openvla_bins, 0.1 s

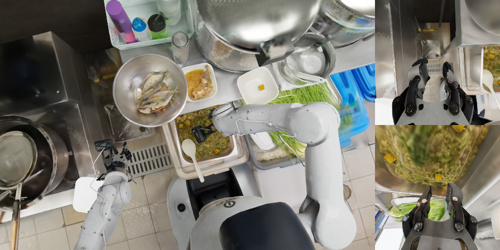R 121 -25 1262, -9 -2 100, -47 -88 -6, 35. L -275 86 1172, -11 -63 77, 97 -22 -4, 32. Camera 1222, 0 -5 -100

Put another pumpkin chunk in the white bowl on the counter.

129 129 130 128 128 128 76 128 128 128 128 128 128 69
